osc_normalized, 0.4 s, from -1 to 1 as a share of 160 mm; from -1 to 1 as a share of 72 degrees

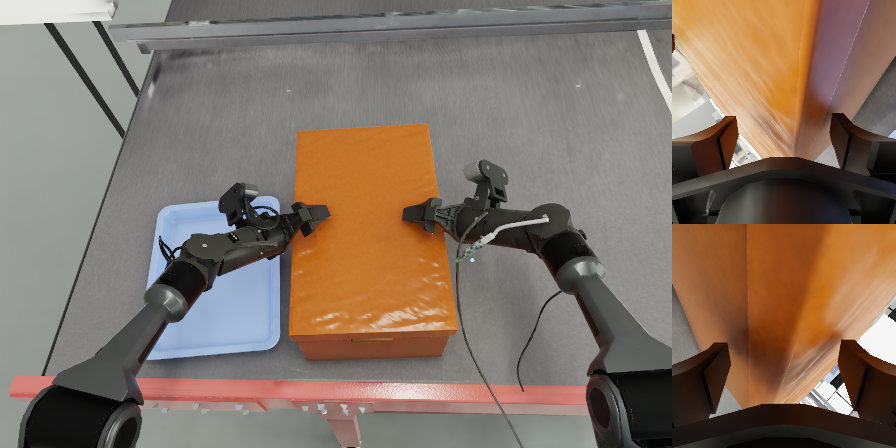R 434 -117 156, 47 67 -58, -17 71 69, 85. L 426 96 161, 60 -58 -55, -1 68 -73, 85. Camera 0 -16 867, 51 7 -85, 2 -100 -7

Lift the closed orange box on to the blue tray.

[-0.086, 0.165, 0.029, 0.034, 0.028, 0.040, -1.00, -0.090, -0.172, 0.035, -0.029, 0.024, -0.045, -1.00]
